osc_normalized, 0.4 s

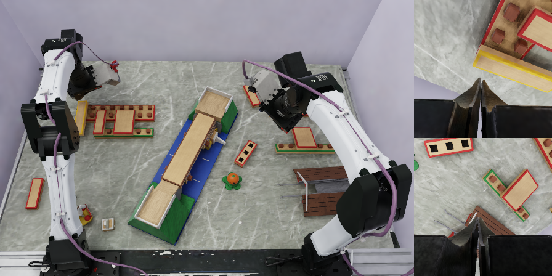R 325 -224 202, 36 14 -92, 72 -67 18, 0. L 519 382 79, 19 -2 -98, -92 -35 -17, 0. Camera -189 9 974, 52 -4 -85, -2 -100 3

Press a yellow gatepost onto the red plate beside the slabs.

[0.000, 0.000, 0.000, 0.000, 0.000, 0.000, 1.00, -0.016, -0.005, -0.070, 0.008, 0.026, -0.056, 1.00]
